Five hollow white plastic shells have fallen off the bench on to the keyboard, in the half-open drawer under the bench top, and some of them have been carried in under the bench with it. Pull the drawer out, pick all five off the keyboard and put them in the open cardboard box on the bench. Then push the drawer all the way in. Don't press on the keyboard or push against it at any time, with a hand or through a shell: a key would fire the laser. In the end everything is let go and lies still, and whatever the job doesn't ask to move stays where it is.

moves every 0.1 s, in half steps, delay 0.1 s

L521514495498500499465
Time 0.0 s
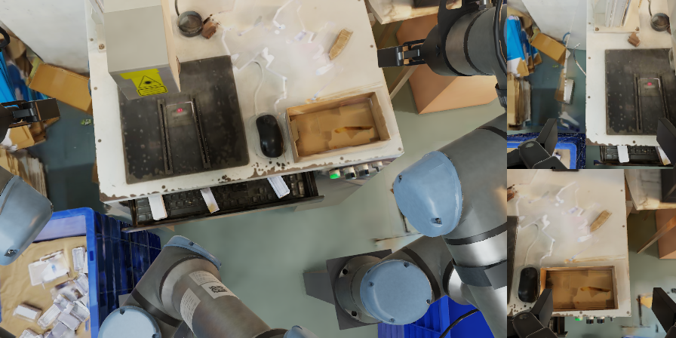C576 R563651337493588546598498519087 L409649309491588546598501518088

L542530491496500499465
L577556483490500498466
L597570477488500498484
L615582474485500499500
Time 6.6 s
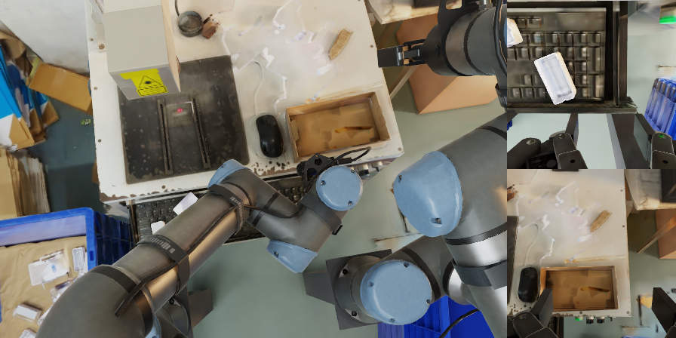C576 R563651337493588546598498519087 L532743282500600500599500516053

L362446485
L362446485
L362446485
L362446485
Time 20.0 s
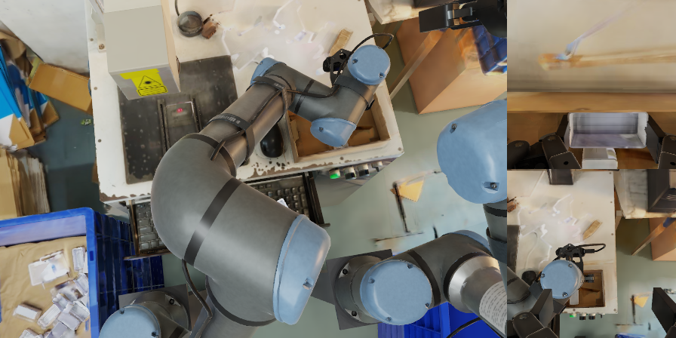C576 R571630338493588546598498519087 L552750349499600508598499520065

L498472499500500500510
L496444499502502501500
L479412488502512501500
L462400477502520501500
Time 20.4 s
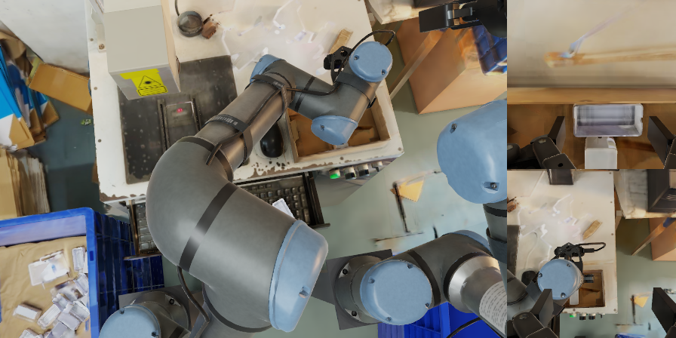C576 R571630338493588546598498519087 L551743348499600509598500518075

L423422451502528501500
L398448437502528501500
L375478424502530501500
L376486422502530501500
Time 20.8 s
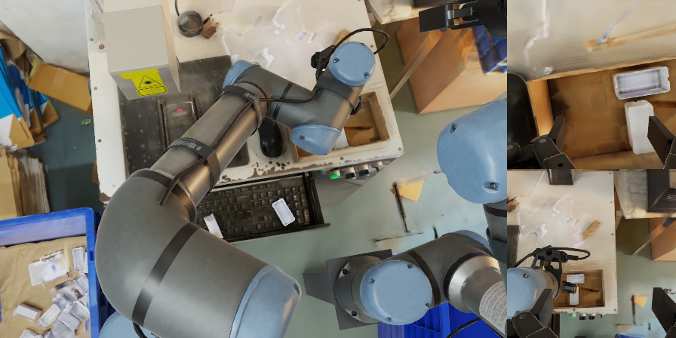C576 R571630338493588546598498519087 L538733339499600509600500503075

L371500418502532501500
L373502419502532501500
L370508420502532501500
L372508421502532501500
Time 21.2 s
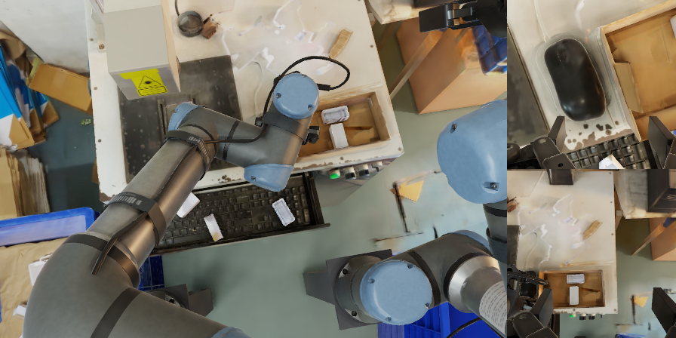C576 R571630338493588546598498519087 L514733324501600510598501483075

L372510421502532501500
L373510419503530499500
L373512419503530499500
L370514420502530501500
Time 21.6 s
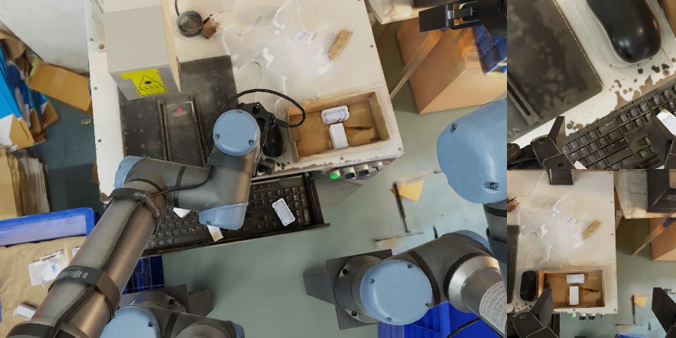C576 R571630338493588546598498519087 L491735309503599510593501464075

L374520421502532501500
L375528419502532501500
L381548424502532501500
L386564428502532501500
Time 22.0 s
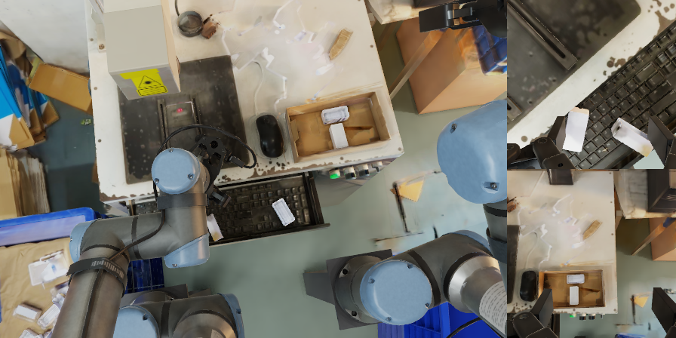C576 R571630338493588546598498519087 L465740293505599511583502444075

L415588448500528500500
L440600462502524501500
L472590483500514500500
L488570491500506500500
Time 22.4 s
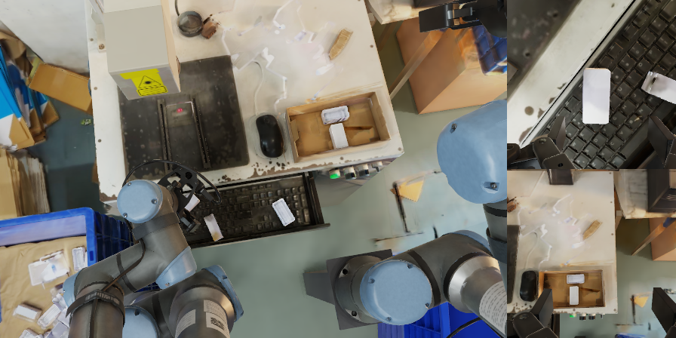C576 R571630338493588546598498519087 L453755285506599511574503432075

L500534500
L501514498
hold
hold
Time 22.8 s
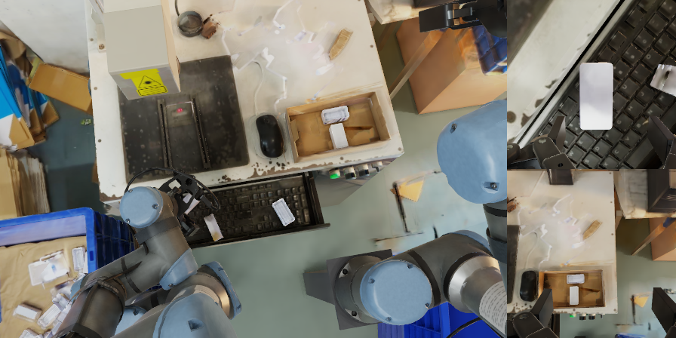C576 R571630338493588546598498519087 L453761285506599510573502431075

hold
hold
L496506511500500500468
L494514521500500500468
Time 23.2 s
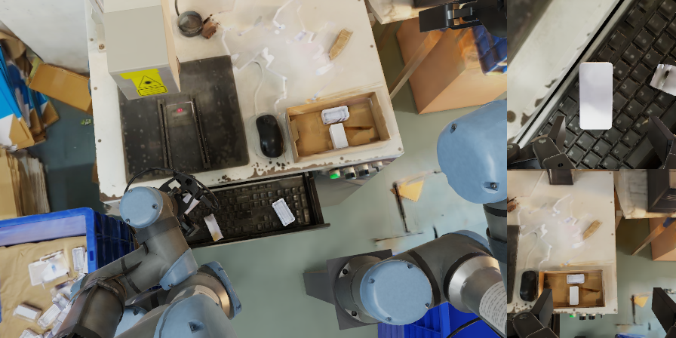C576 R571630338493588546598498519087 L453761285506599510573502431074

L497522520500500500469
L499524508500500500487
L500516500
L501508498
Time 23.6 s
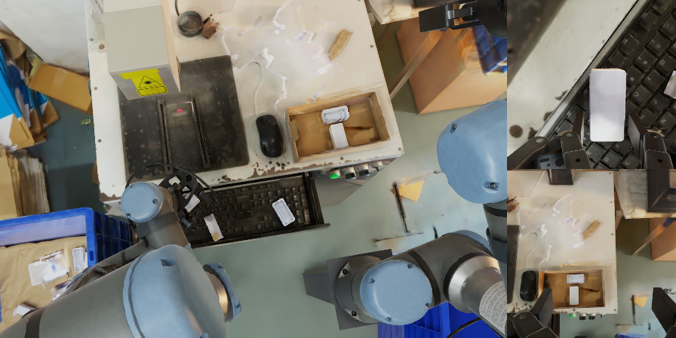C576 R571630338493588546598498519087 L452765288506599510573502431043

hold
hold
L500494500500500500460
L500490500500500500460
